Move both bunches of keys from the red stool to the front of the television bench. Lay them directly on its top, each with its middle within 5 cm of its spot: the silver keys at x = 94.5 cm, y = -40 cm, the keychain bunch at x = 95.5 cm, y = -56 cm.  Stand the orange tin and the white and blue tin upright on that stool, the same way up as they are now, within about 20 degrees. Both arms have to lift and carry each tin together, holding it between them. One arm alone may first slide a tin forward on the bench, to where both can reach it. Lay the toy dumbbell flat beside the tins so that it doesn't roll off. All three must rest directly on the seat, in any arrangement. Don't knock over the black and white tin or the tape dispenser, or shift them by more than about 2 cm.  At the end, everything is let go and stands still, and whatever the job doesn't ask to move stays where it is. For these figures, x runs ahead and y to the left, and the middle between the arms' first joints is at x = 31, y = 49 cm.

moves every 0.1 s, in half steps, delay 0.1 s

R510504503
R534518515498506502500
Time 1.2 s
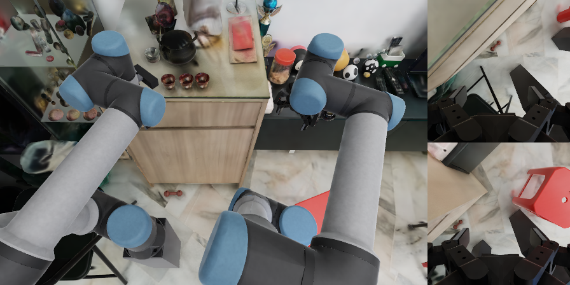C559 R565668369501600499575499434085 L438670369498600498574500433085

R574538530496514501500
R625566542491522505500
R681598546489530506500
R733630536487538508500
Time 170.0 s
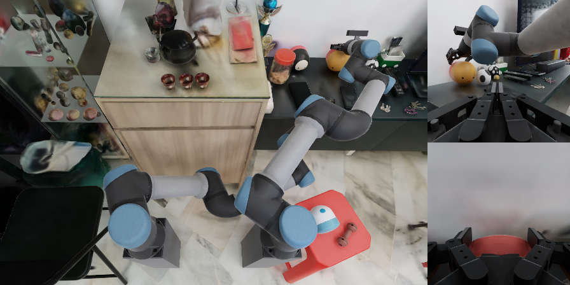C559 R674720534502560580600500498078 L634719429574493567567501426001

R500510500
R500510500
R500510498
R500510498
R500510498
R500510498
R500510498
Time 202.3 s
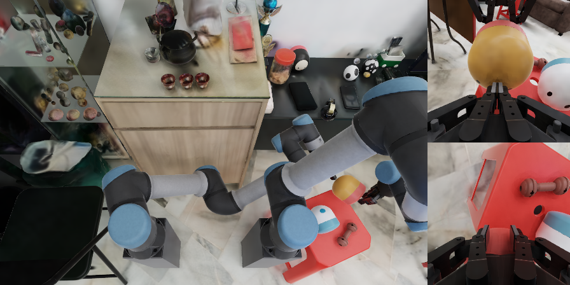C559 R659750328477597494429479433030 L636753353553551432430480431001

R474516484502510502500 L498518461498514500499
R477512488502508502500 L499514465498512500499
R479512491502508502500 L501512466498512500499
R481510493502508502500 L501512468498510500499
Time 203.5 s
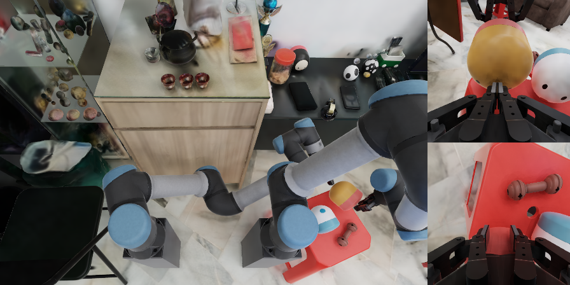C559 R656754322477597496423479440030 L635758349546550427424480438001

R484508502502504502500 L504502474498506500499
R484508502 L504500474498506500499
R484506502 L504502476498506500499
R484508502504504503500 L504502476498506500499
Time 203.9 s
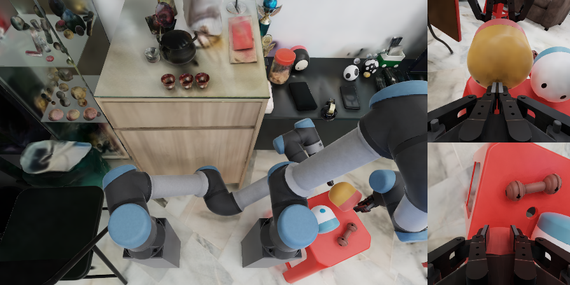C559 R655754321477597496422479442030 L634758348545550426423480440001

R484506502 L504500474498506498499
R484508502 L504500474498506498499
R484506502502504502500 L504500474500506498499
R484506502 L504502474500506500499
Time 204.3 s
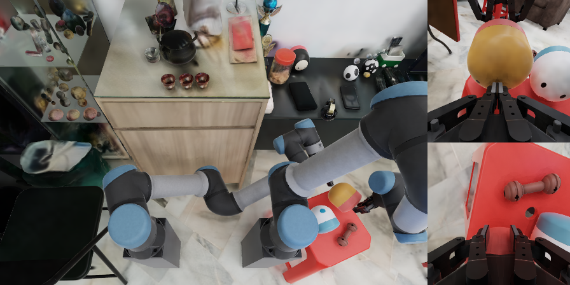C559 R655755320477597497421479443030 L634759348544550425422480440001

R484506502 L502502476498506500499
R485506504 L504502476498506500499
R487506504 L504500476
R487504504 L504498476
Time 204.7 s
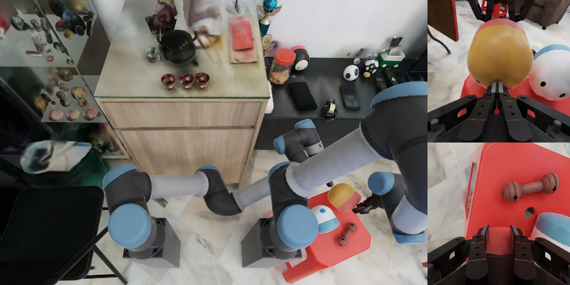C559 R654755320477597497420479443030 L634759347543550425422480441001

R487504506 L505496479
R487504506 L505496479
R489504506 L505496479
R489504506 L505496479
R489504506 L505496479
R489504506 L505496479
R489502506 L505496479
R489502506 L505496479
R489502506 L505496479
R489502506 L505496479
R489502506 L505496479
R489508506 L505500479
R489512506 L505504479
R489516506 L505508479
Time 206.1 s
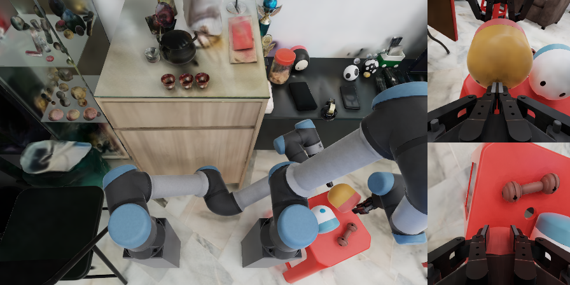C559 R654756319477597497420479444030 L634760347543550425421480442001

R489518506 L505512481
R489518506 L503514480
R487518504 L503516480
R487516504 L503516480
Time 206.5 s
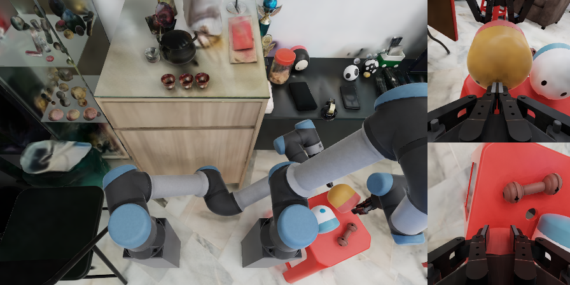C559 R654757319477597497420479444030 L634760347543550425421480442001

R487514504 L503516480
R489514506 L503516480
R489512506 L501516480
R489510506 L501516480
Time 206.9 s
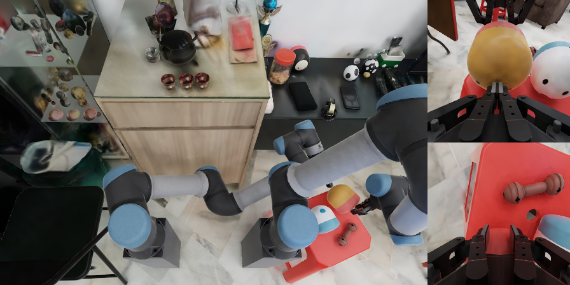C559 R654759319477597497420479444030 L634761347543550425421480442001

R489510504 L501516480
R489510504 L501516480
R489510504 L501516480
R489510504 L501516482
